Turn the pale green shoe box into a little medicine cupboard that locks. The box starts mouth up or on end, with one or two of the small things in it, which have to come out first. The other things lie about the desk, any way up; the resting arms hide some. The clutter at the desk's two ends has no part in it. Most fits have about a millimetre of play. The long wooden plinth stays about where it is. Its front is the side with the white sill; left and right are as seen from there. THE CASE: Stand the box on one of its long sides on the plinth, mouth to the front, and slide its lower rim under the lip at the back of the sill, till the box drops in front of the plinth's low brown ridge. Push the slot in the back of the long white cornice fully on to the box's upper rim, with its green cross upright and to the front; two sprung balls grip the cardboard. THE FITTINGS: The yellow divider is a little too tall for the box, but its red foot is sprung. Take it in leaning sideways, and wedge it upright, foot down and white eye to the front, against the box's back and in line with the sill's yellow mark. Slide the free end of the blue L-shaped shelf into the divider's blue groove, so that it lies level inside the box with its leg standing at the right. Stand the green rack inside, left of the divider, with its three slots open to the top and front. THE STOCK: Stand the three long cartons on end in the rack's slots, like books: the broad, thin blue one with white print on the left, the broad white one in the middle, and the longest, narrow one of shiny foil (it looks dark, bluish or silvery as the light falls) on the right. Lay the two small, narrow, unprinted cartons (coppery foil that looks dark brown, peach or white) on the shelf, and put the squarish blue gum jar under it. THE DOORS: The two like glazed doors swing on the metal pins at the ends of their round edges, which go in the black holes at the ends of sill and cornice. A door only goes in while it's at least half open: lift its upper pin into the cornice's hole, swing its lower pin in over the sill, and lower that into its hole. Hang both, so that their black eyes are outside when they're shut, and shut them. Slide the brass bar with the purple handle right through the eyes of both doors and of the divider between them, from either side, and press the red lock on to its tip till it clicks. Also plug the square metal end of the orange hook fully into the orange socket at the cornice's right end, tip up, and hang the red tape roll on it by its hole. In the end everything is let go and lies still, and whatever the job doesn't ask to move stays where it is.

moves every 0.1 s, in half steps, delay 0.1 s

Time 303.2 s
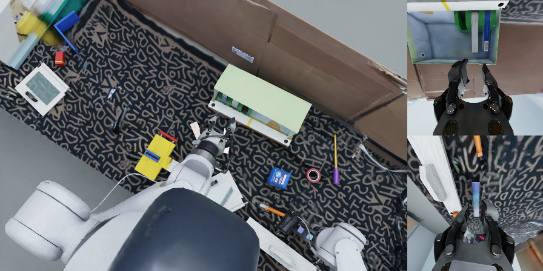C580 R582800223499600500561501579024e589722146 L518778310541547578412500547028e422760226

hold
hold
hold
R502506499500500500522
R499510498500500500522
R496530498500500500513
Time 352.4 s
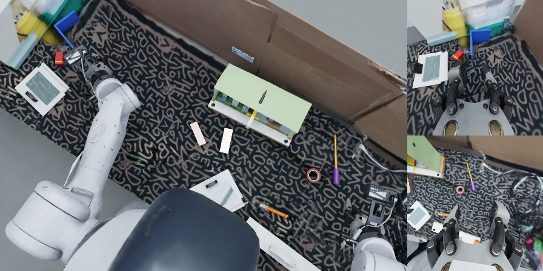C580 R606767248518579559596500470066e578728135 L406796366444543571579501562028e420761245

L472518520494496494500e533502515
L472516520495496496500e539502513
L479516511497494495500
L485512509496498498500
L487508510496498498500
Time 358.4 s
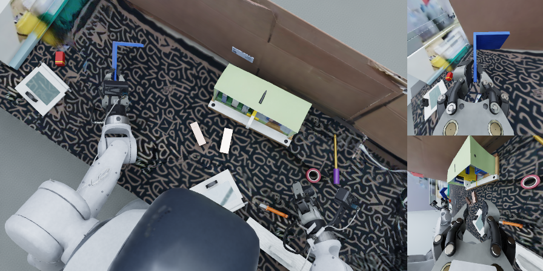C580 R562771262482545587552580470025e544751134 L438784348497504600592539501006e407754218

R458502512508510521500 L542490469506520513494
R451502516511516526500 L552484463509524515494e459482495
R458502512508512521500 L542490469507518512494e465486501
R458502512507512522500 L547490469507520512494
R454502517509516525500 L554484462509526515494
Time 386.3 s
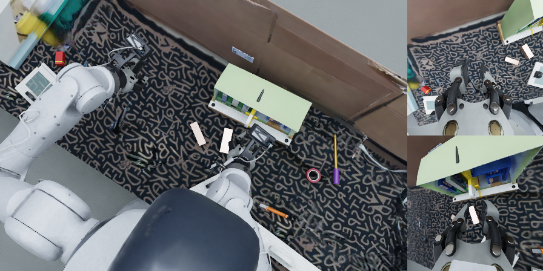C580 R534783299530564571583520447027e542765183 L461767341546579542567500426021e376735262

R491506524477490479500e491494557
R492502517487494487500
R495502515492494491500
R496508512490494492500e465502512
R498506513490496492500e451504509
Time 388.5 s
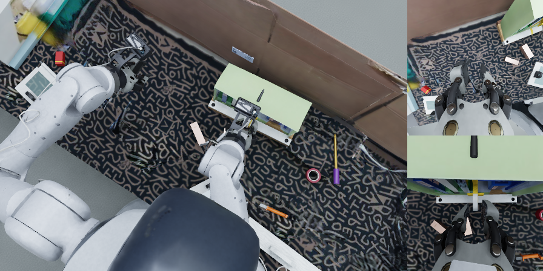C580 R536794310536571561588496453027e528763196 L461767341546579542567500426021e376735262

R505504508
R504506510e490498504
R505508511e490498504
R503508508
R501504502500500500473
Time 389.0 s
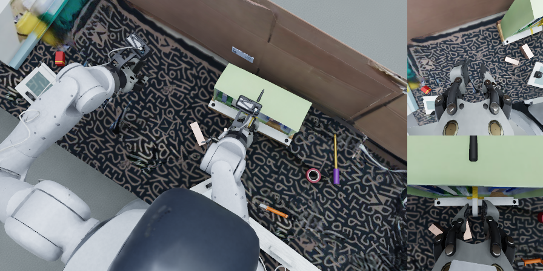C580 R537796312536571561588496453027e527763197 L461767341546579542567500426021e376735262

R501498502502500499473
R501498502502500499486
R501498502502500499490
R501498502502500499490
R501498502500500500490
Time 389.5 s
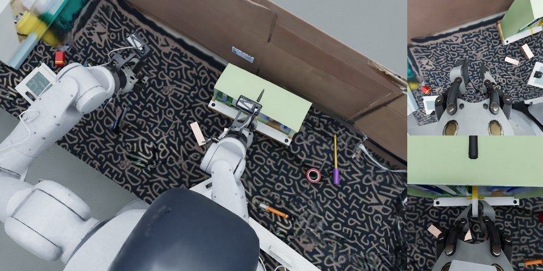C580 R537796312536571561588496453011e527763196 L461767341546579542567500426021e376735262

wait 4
R502498499
R503500498501500502490
R503500498502500503490
R505500497
R505500497502498503490
R505502497
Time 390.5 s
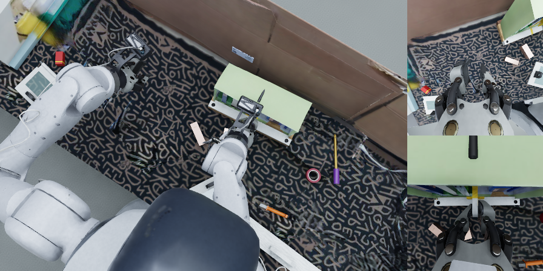C580 R537796312533571562589498454011e527763196 L461767341546579542567500426021e376735262

R507502496
R507500496501502502490
R506500499
R506500499501500502490
R506500499
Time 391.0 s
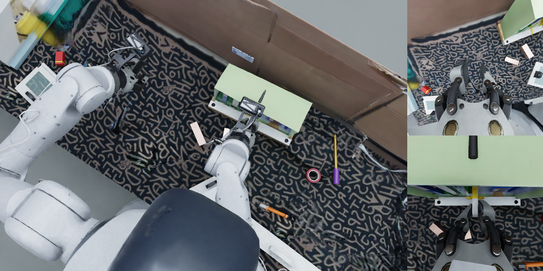C580 R538796311532571563589500455011e527763195 L461767341546579542567500426021e376735262

R506500499
R504500500
R504500500
R504500500
R504500500
R504500500
hold
hold
R503500498
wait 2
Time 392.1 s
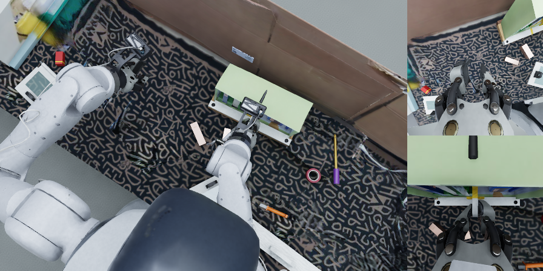C580 R538796311532571563589500454011e528764195 L461767341546579542567500426021e376735262

hold
R500500500500500500518
R500500500500500500518
R498500501500500500514
R494502501
R493502500
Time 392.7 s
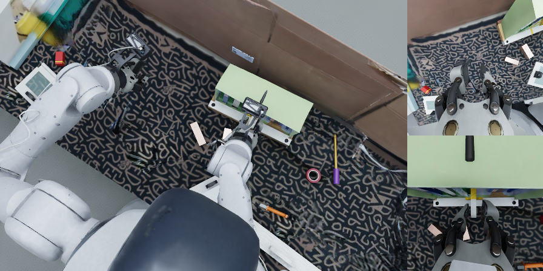C580 R539796311533571563589500454027e528764194 L461767341546579542567500426021e376735262

R493502500
R493502500
R486490490
R482478478
R473460465
R470450452
R478468472
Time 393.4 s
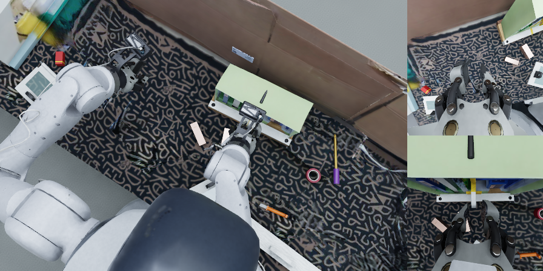C580 R536787304533571563589500454027e528764191 L461767341546579542567500426021e376735262

R488492491
R493504497
R494502499
R494502499
R494502499
R494502499
R494502499
R494502499
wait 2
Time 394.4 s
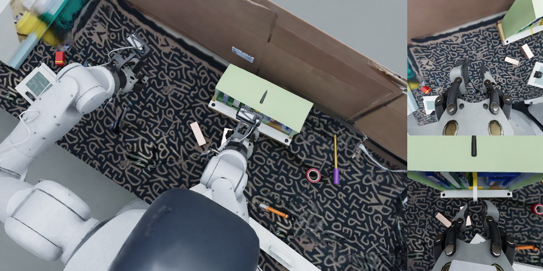C580 R534787303532571563589500454027e528765188 L461767341546579542567500426021e376735262

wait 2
R484518482503494501510
R468534463506486499510
R461548452503484498506
R477532467501490497500
R477532467502490499520
R470534462504486500520
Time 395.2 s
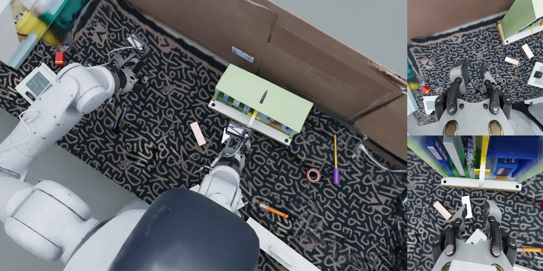C580 R527794296526567570593501464044e528766177 L461767341546579542567500426021e376735262

R463546452502486499512
R478530469501492497500
R481526474501492497500
R482520478503492498500
R481524474502492499500
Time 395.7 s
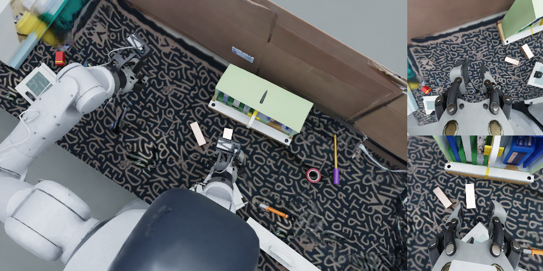C580 R520802287520565573596500473056e530765166 L461767341546579542567500426021e376735262

R486518481502492499500
R488516484
R491512489500496500500
R492510491
R494510490502496499500
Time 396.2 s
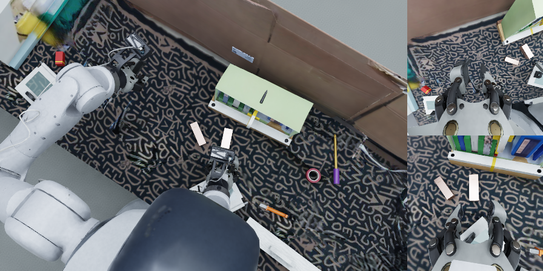C580 R518805284518564574597500477056e530765162 L461767341546579542567500426021e376735262

R492510491
R494512490
R496508493
R498504497
hold
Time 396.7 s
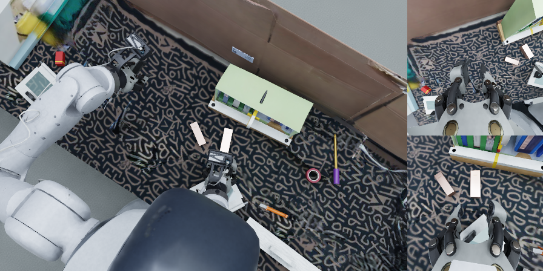C580 R517807282517564575598500478056e530765162 L461767341546579542567500426021e376735262

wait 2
R504516518
R509530537
R513528544
R511522540
R507518531
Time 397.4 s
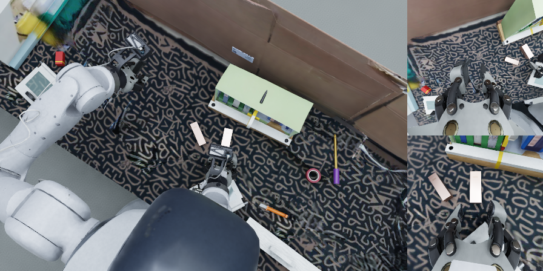C580 R518814290517564575598500478056e530765166 L461767341546579542567500426021e376735262

R507514522
R504506514
R503500508
R502498503500498500460
R502498503500498500460
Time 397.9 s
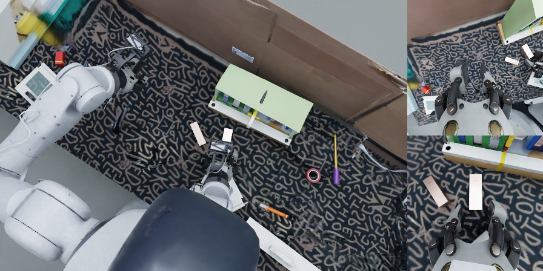C580 R518815292516564575598500479035e529766169 L461767341546579542567500426021e376735262

R504498502502500499460
R504498502502500499473
R503500501500500500473
R503500501500500500474
R503478501
R503454501
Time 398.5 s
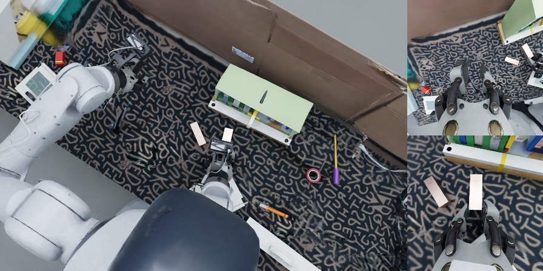C580 R518812291516564575598500479027e530766169 L461767341546579542567500426021e376735262

R502440503
R502440503
R502462503
R500484504
hold
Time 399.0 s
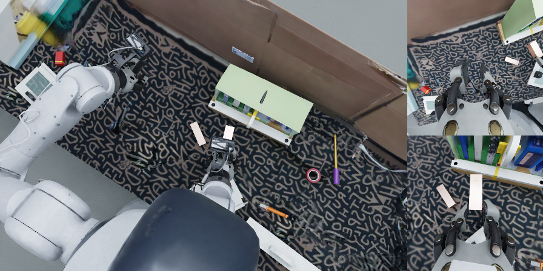C580 R518804291516564575598500479027e531766169 L461767341546579542567500426021e376735262

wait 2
R510458501500502500490
R517418501500504500490
R521394508504506500490
R521396508503508501490
R529398508504510502490
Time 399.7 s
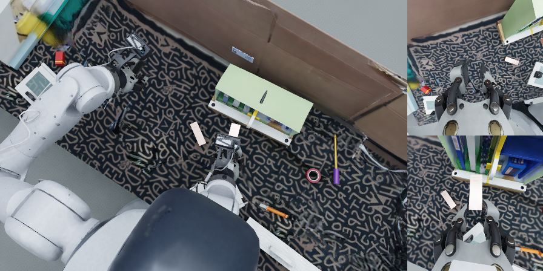C580 R523787291520565573597499475027e532766172 L461767341546579542567500426021e376735262

R537398510506512501490
R554450507503516501490
R558496506501518502490
R552518501497516499490
R536522501500510500490
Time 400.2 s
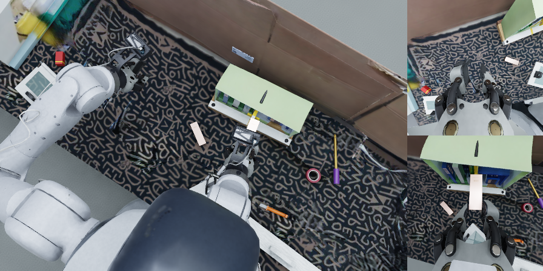C580 R535777292529564571592500462027e532766176 L461767341546579542567500426021e376735262

R525526503502506499490
R520530497499506498490
R515524498e488500491
R511520498498504501490e487500494
R508516497
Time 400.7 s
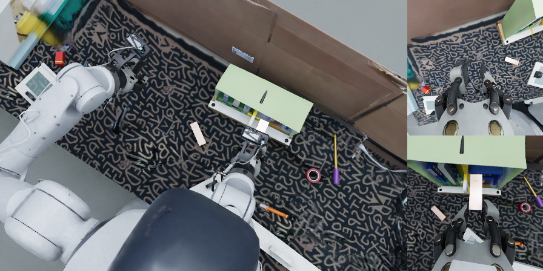C580 R539782292533564569591499458027e532766175 L461767341546579542567500426021e376735262

R507514500
R510512501500504500490
R509514499
R506512499
R503508498
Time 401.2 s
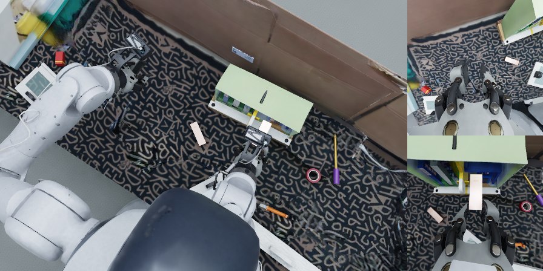C580 R541785292534564569590500456027e532766175 L461767341546579542567500426021e376735262

R502504499
hold
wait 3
R510502520
R520504539
R526500550
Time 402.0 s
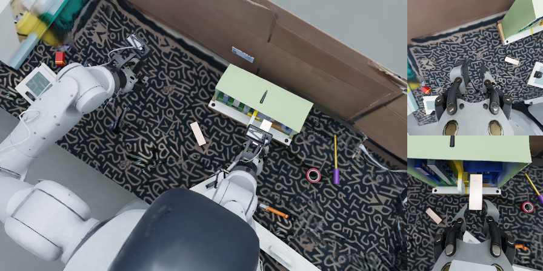C580 R543786296533565568590500456027e532766177 L461767341546579542567500426021e376735262

R525498548
R525498548
R525500548503500501490
R525500548
R525502548
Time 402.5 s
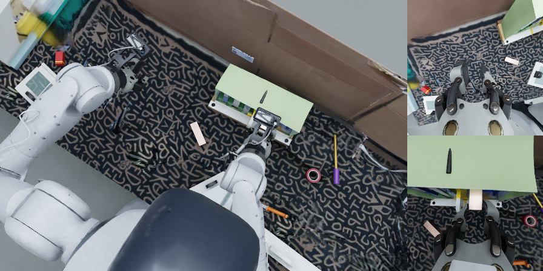C580 R549788308533564569590500457027e534765187 L461767341546579542567500426021e376735262

R517498534
R510496520
R506498513
R506498513
R503502508
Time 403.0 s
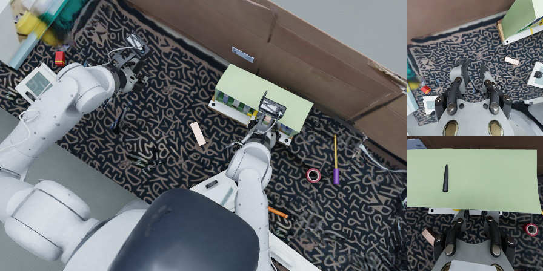C580 R552788313533564569590500456027e535764192 L461767341546579542567500426021e376735262

R501504502
hold
hold
R500502500500500500519
R500502500500500500519
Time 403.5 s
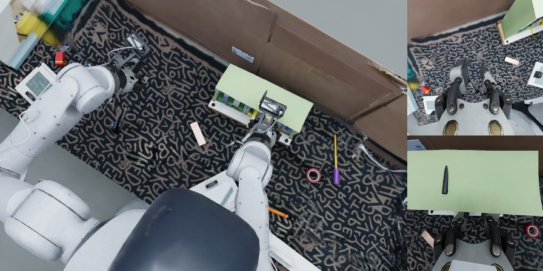C580 R552788313533564569590500456029e534764192 L461767341546579542567500426021e376735262

R500502500500500500515
hold
hold
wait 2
R496492490
R493486481
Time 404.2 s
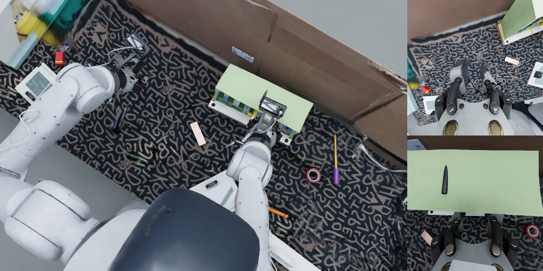C580 R551788312533564569590501456044e534764191 L461767341546579542567500426021e376735262

R488476472
R482472467
R478462462
R475458456
R483474473
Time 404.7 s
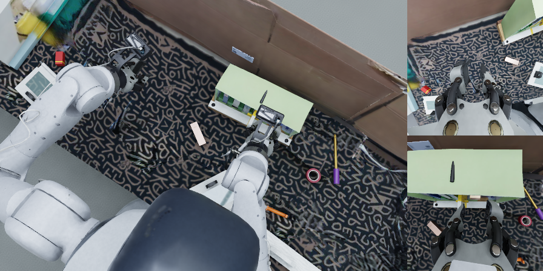C580 R547780303534564569590500456044e534765187 L461767341546579542567500426021e376735262

R492492491
Re510500501
Re511500503
hold
hold
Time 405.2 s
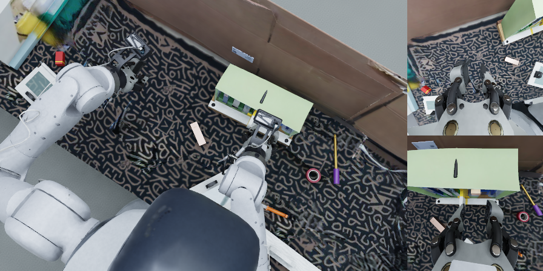C580 R547779302533564569590500456044e535765184 L461767341546579542567500426021e376735262

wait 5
R475516494500486500500
R449532487500472500500
R458534481497476499500
R460534480499476498500
R449536482502470499500
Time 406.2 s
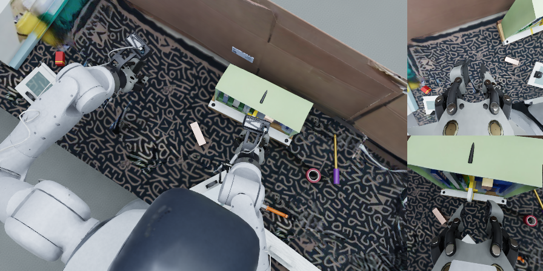C580 R536785300517563576597501477044e538766178 L461767341546579542567500426021e376735262

R461534482497478499500
R461534482497478499506
R447538483500470500506
R460536480497478499500
R461536479497478499500
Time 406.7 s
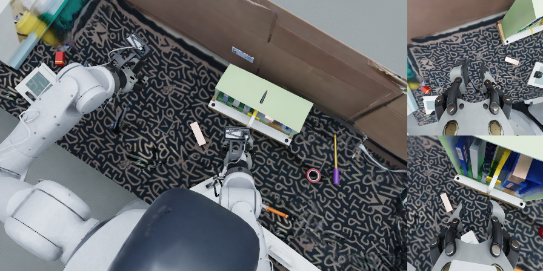C580 R524793296500564577600500499049e541765172 L461767341546579542567500426021e376735262

R446538482500470500500
R461536482499478498500
R462534484499478498500
R456532485500474500500
R461530487500476500500
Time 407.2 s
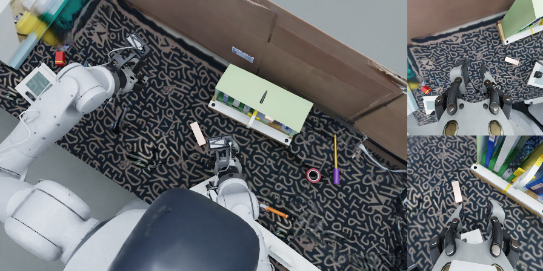C580 R513800293484564576598500521049e544764169 L461767341546579542567500426021e376735262

R470524490500482500500
R476520491499486498500
R481516493499488498500
R485512495500490500500
R488510496500492500500
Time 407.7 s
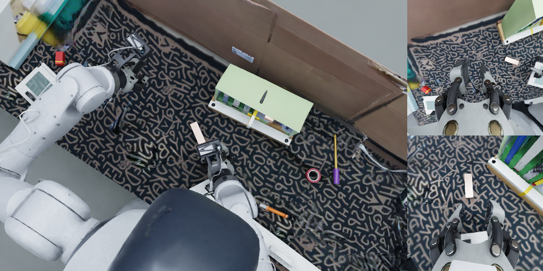C580 R506805290474564572594500534049e546764169 L461767341546579542567500426021e376735262

R488508496500494500500
R489508497500494500500
R489508497500494500500
R491508496500494500500
R493506497
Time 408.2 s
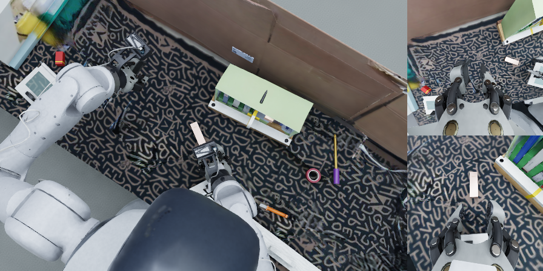C580 R504806290470564571592500539049e547764170 L461767341546579542567500426021e376735262

R497504499
hold
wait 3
R493514519
R483528537
R482530539
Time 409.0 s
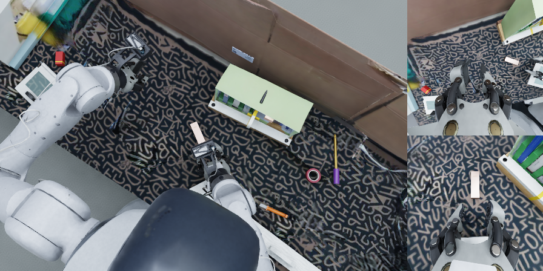C580 R502810293470564571592500539049e546764172 L461767341546579542567500426021e376735262

R483524534
R488520526
R490516518
R495508510
R498502504
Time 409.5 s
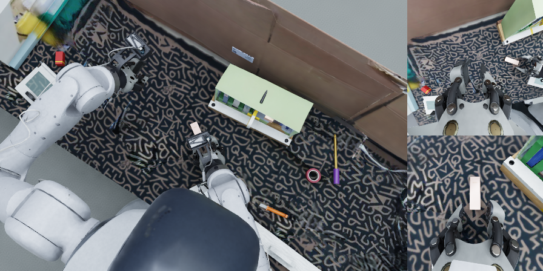C580 R500815298470564571592500539049e543765179 L461767341546579542567500426021e376735262

R498498501500500500460
R498500501500500500460
R498500501500500500464
R500500500500500500477
R500500500500500500477
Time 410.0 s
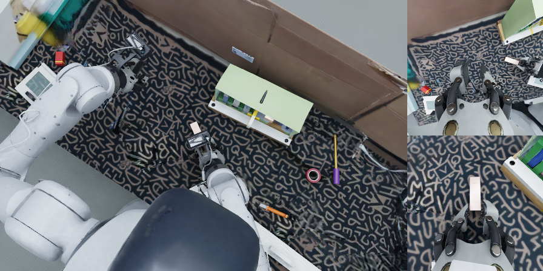C580 R500815299470564571592500539024e543765179 L461767341546579542567500426021e376735262

R500500500500500500477
R502478499
R503454498
R503442501
R501444502
R501466502
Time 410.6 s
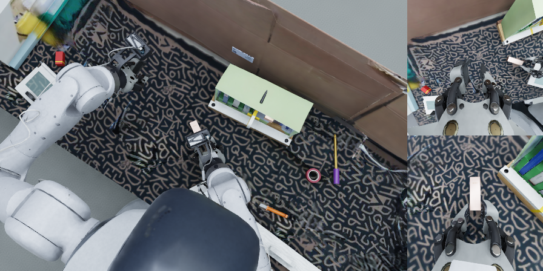C580 R499804298470564571592500539024e543765178 L461767341546579542567500426021e376735262

R502486503
hold
hold
R529488489500514500490
R556476480500528500490
R539486480500520500490
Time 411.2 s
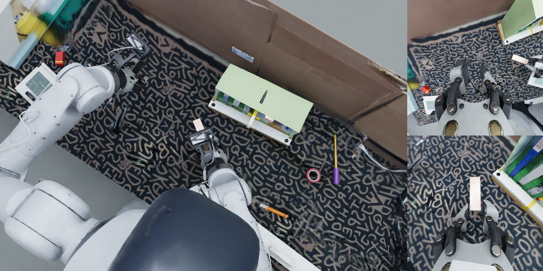C580 R506800297478564574596499529024e543765175 L461767341546579542567500426021e376735262

R536480475498520501490
R553468467498530501490
R559458463501534502490
R557458460500534500490
R557462462500532500490
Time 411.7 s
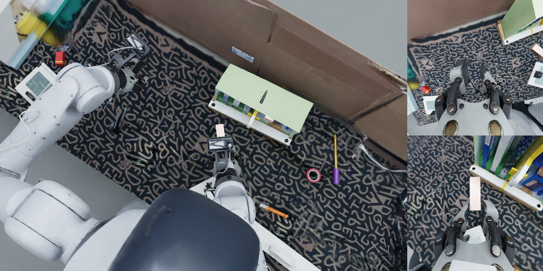C580 R520791289500564577600499501024e542764167 L461767341546579542567500426021e376735262

R553464467501530502490
R537478477500520500490
R539480483500520500490e502498492
R558478483498530501490
R540484489500520500490
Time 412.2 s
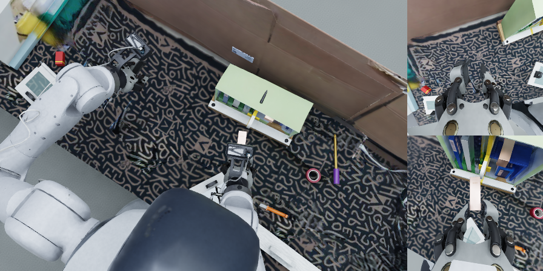C580 R532785284517564575598499479024e540764163 L461767341546579542567500426021e376735262

R541490498501518502490
R554496500501524502490
R550496502500522500490
R538504507500516500490
R533504512500512500490
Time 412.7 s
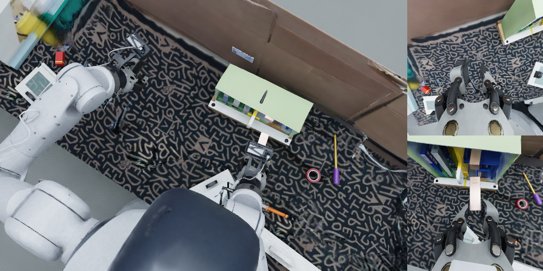C580 R543784284529564572593500463024e539765164 L461767341546579542567500426021e376735262

R531504512500510500490
R526502507502510499490
R520502506502508499490
R516502507
R516500507500504500490
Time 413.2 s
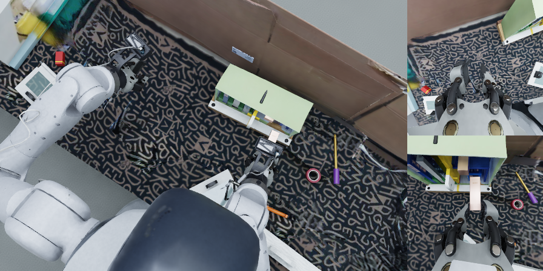C580 R549785286534563570590500456024e538765167 L461767341546579542567500426021e376735262

R515502505500506500490
R514502503
R512502504500504500490
R509500504
R504498502
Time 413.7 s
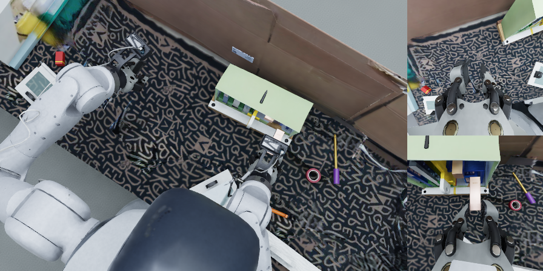C580 R552786287536563568588500453024e538765169 L461767341546579542567500426021e376735262

hold
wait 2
R509502518
R519504538
R524504546
R525502548
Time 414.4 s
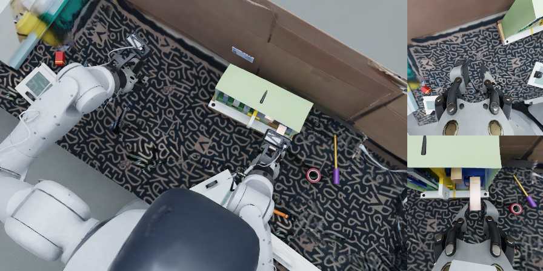C580 R555787293536564568588500453024e539765174 L461767341546579542567500426021e376735262

R524502546
R524502546
R524504546
R525504548
R517500532
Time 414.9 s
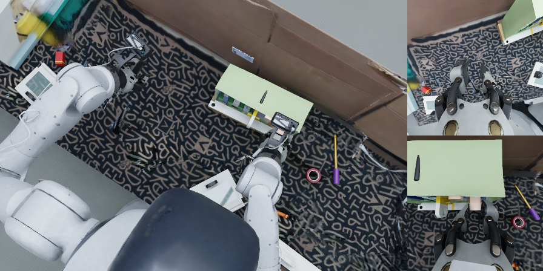C580 R561788305536564568588500453024e540765184 L461767341546579542567500426021e376735262

R509498518
R505502511
R505502511
R504504507
R501504502
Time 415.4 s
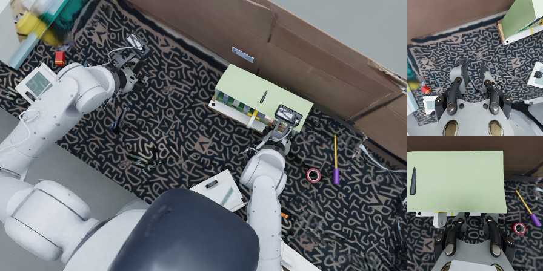C580 R562788307536563568588500453024e541764187 L461767341546579542567500426021e376735262

hold
hold
R500502500500500500514
R500502500500500500511
R499502498500500500508
